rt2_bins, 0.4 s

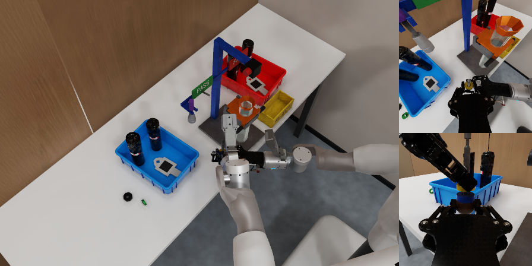R 535 103 79, 76 65 -1, 65 -76 0, 30. L 535 103 122, 55 -45 -70, -64 -77 0, 26. Camera 168 610 1183, 37 -40 -84, -73 -68 0

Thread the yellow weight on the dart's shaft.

0 128 128 128 128 128 128 255 128 128 128 128 128 128 85
